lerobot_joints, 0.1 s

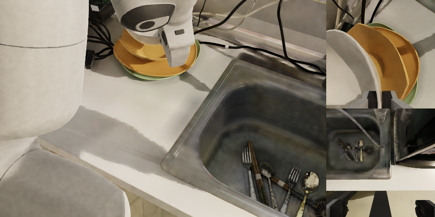R joints -1 -43 -1 -156 0 116 44, 330 -260 354, 5 1 -100, -2 -100 -1, 78. L joints 5 24 12 -127 54 168 51, 581 391 127, 31 33 -89, -60 -66 -45, 5. Camera -117 7 733, 59 32 -74, 49 -87 1
{"right_j1.pos": -0.9, "right_j2.pos": -43.3, "right_j3.pos": -0.9, "right_j4.pos": -155.9, "right_j5.pos": 0.1, "right_j6.pos": 115.8, "right_j7.pos": 44.5, "right_grip.pos": 100, "left_j1.pos": 5.1, "left_j2.pos": 23.9, "left_j3.pos": 11.5, "left_j4.pos": -126.8, "left_j5.pos": 53.6, "left_j6.pos": 168.5, "left_j7.pos": 51.0, "left_grip.pos": 6}

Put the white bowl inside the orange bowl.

{"right_j1.pos": -0.9, "right_j2.pos": -43.3, "right_j3.pos": -0.9, "right_j4.pos": -155.9, "right_j5.pos": 0.1, "right_j6.pos": 115.8, "right_j7.pos": 44.5, "right_grip.pos": 100, "left_j1.pos": 3.7, "left_j2.pos": 27.1, "left_j3.pos": 12.9, "left_j4.pos": -124.7, "left_j5.pos": 55.9, "left_j6.pos": 170.2, "left_j7.pos": 49.4, "left_grip.pos": 0}
